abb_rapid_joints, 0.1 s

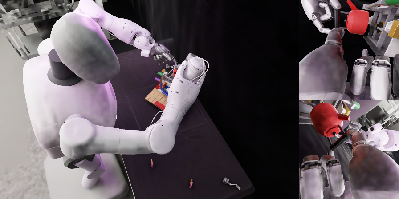R joints 82 -19 31 69 -94 41 -7, 560 47 302, -15 49 -86, -97 -25 3, 48, tips -56 -66 198, -53 -126 199, -27 -77 96, -7 -80 91, 11 -88 81. L joints 110 -48 -39 82 18 8 -4, 552 135 248, 6 -99 -10, 55 12 -83, 66, tips -57 58 196, -57 136 197, -27 77 97, -6 80 92, 12 87 83. Camera 120 -559 1063, 22 52 -83, 92 -40 -1
T_ROB_R: MoveAbsJ [82.2,-19.3,31.3,68.6,-93.6,40.7,-7.3], vmax, fine, tool0;
T_ROB_R: g_MoveTo 47.9;
T_ROB_R: Set_thumb [-55.7,-65.6,198.2];
T_ROB_R: Set_index [-53.4,-126.2,198.7];
T_ROB_R: Set_middle [-27.1,-77.3,96.4];
T_ROB_R: Set_ring [-6.6,-79.8,91.0];
T_ROB_R: Set_little [11.0,-87.9,81.0];
T_ROB_L: MoveAbsJ [109.6,-48.3,-38.6,81.9,18.1,7.9,-3.8], vmax, fine, tool0;
T_ROB_L: g_MoveTo 66.2;
T_ROB_L: Set_thumb [-57.1,57.6,196.4];
T_ROB_L: Set_index [-56.7,135.5,197.2];
T_ROB_L: Set_middle [-27.2,77.1,97.2];
T_ROB_L: Set_ring [-6.5,80.5,92.4];
T_ROB_L: Set_little [12.0,87.3,83.3];

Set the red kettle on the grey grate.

T_ROB_R: MoveAbsJ [82.0,-19.1,28.0,67.4,-94.4,38.2,-6.1], vmax, fine, tool0;
T_ROB_R: g_MoveTo 34.4;
T_ROB_R: Set_thumb [-55.8,-65.4,198.2];
T_ROB_R: Set_middle [-27.0,-77.2,96.6];
T_ROB_R: Set_ring [-6.6,-79.9,90.9];
T_ROB_R: Set_little [11.0,-88.0,80.9];
T_ROB_L: g_MoveTo 69.6;
T_ROB_L: Set_thumb [-57.0,57.8,196.4];
T_ROB_L: Set_index [-56.6,135.4,197.2];
T_ROB_L: Set_little [12.0,87.4,83.1];
